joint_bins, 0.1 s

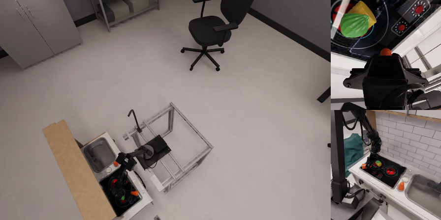R joints 21 27 26 25 60 55, 219 145 42, -44 22 -87, -73 -66 20, 27. Camera 106 360 1350, -29 -40 -87, -80 59 0

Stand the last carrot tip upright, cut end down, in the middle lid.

125 127 126 104 134 155 0
